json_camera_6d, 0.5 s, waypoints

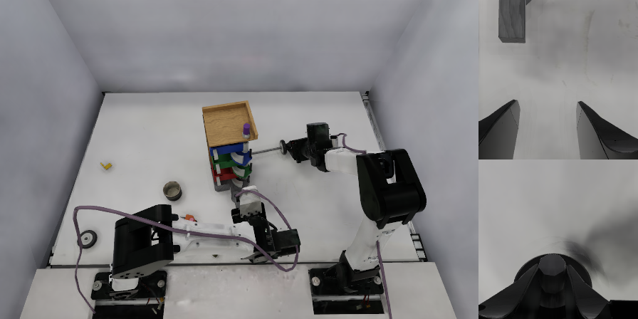R 186 -48 988, -12 -22 97, 18 96 24, 17. L 30 184 816, -12 -34 93, 97 -22 4, 40. Camera 852, 1 -53 -85
{"right": {"position": [0.186, -0.048, 0.988], "rotation": [0.977, -0.202, 0.074, 0.180, 0.955, 0.235], "gripper": 0.017}, "left": {"position": [0.030, 0.184, 0.816], "rotation": [-0.192, -0.912, -0.362, 0.974, -0.222, 0.043], "gripper": 0.040}}

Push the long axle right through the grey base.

{"right": {"position": [0.186, -0.047, 0.988], "rotation": [0.977, -0.202, 0.073, 0.180, 0.955, 0.235], "gripper": 0.000}, "left": {"position": [0.004, 0.162, 0.814], "rotation": [-0.104, -0.867, -0.488, 0.977, -0.181, 0.114], "gripper": 0.040}}
